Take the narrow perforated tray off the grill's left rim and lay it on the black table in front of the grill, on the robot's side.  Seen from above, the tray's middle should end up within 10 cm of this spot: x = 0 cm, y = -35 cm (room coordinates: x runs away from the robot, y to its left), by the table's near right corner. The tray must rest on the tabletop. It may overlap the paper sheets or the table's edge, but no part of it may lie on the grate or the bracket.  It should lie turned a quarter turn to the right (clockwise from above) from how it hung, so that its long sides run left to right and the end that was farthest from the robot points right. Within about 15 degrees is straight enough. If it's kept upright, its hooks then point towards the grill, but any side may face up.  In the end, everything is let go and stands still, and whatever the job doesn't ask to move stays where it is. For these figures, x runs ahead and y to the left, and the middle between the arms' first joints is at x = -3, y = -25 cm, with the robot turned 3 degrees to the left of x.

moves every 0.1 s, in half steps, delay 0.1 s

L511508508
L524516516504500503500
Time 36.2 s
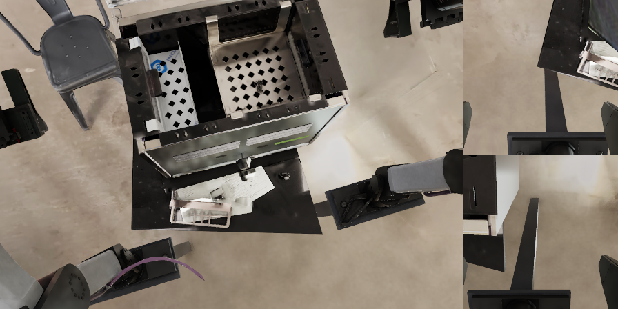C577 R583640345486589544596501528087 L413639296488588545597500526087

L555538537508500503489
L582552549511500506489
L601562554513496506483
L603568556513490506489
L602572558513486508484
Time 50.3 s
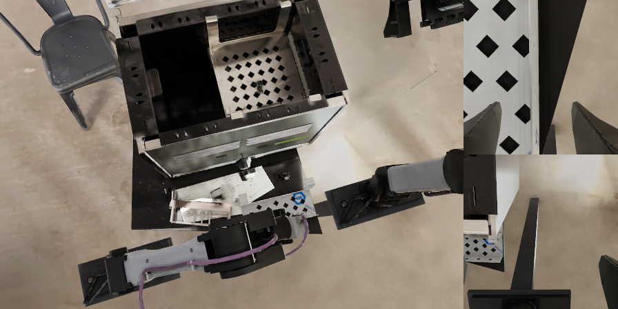C577 R583640345486589544596501528087 L534768258559580514521502402047

L479384495499500494500
L481414495
L490450497
L494470499
L498480500
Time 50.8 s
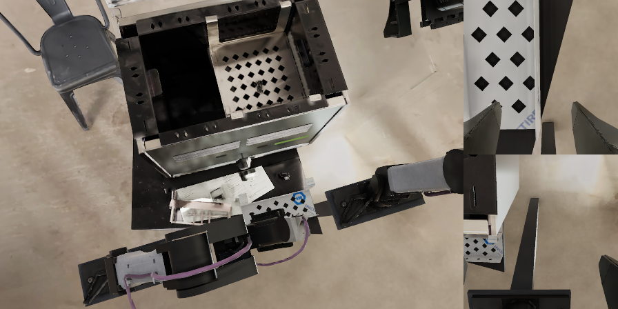C577 R583640345486589544596501528087 L531750257561578514521502402047

L498480500
L498480500
L500480502
L500480502
L502480502
L502478502
L502478502
L502478502
L502478502
L502478502
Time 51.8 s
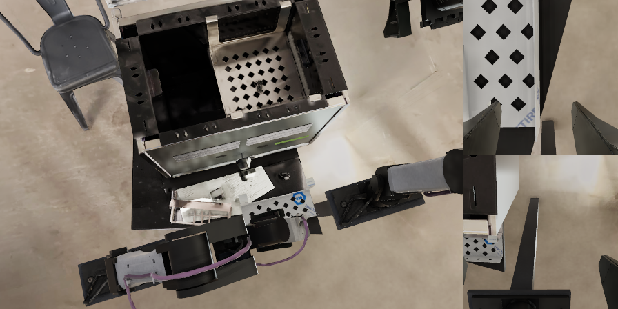C577 R583640345486589544596501528087 L531750256560578514520501402047

L504482503
L500488502
L500490502
L500490502
L500494502
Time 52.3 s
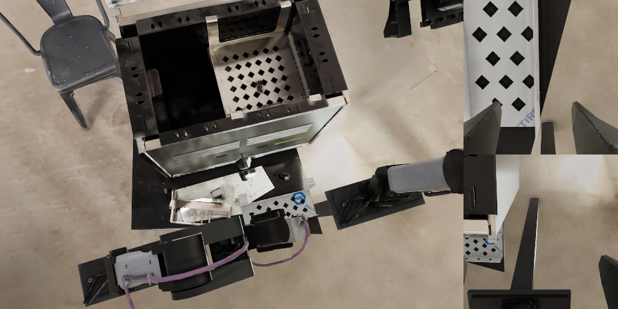C577 R583640345486589544596501528087 L531748257561578514520501402047

L498496502
L500496502
L500496502
L500496502
L500496502
L500496502
L500496502
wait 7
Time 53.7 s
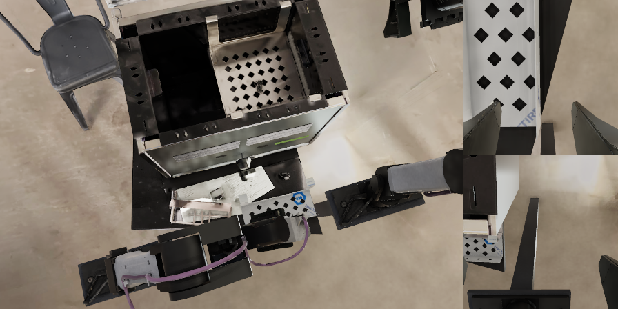C577 R583640345486589544596501528087 L531748257562577514521501402047

hold
hold
hold
hold
hold
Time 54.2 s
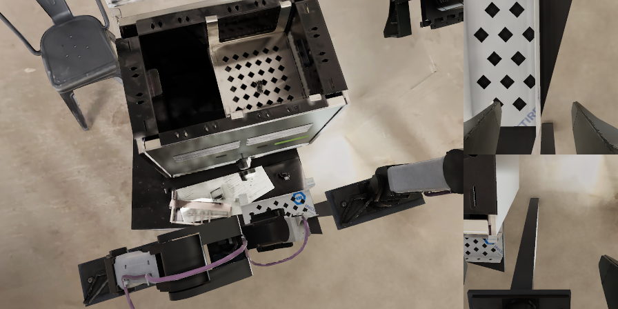C577 R583640345486589544596501528087 L531748257562578514521501402047

hold
hold
hold
hold
hold
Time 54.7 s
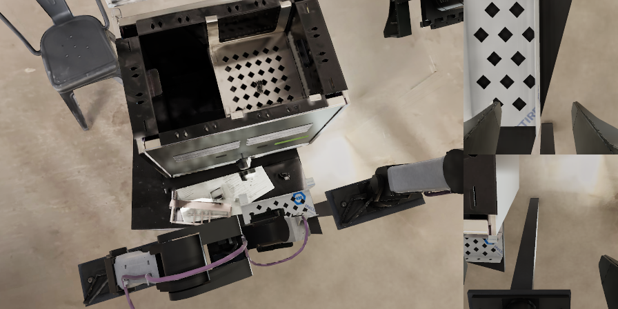C577 R583640345486589544596501528087 L531748257562578514521501402047

done
